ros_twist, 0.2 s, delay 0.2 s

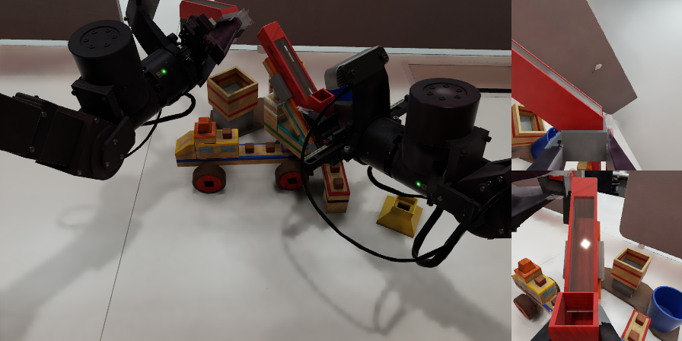R 368 -49 166, 78 58 -23, 60 -80 5, 24. L 441 68 237, 76 -64 10, -44 -40 80, 31. Camera -74 40 533, 68 -2 -74, 0 -100 2

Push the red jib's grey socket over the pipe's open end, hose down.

right_twist: {linear: {x: 0.000, y: 0.000, z: 0.000}, angular: {x: 0.00, y: 0.00, z: 0.00}}
right_gripper: {position: 0.000}
left_twist: {linear: {x: 0.015, y: -0.023, z: -0.003}, angular: {x: -0.02, y: -0.03, z: 0.01}}
left_gripper: {position: 0.000}
